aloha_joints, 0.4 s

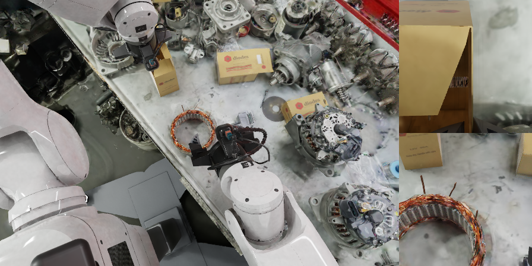R joints 3 -64 -9 -116 96 36 -11, 300 175 164, 9 71 -70, 99 -14 -1, 80. L joints 92 57 -53 -124 -36 1 -38, 229 466 128, 0 18 -98, -100 1 0, 15. Camera 193 39 762, 12 26 -96, 91 -42 0
[1.612, 1.001, -0.922, -2.171, -0.628, 0.022, -0.668, 0.19, 0.044, -1.117, -0.164, -2.033, 1.682, 0.621, -0.187, 1.00]

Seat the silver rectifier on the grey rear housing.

[1.567, 1.036, -0.918, -2.169, -0.645, -0.016, -0.711, 0.21, 0.015, -1.196, -0.163, -1.987, 1.673, 0.593, -0.215, 1.00]
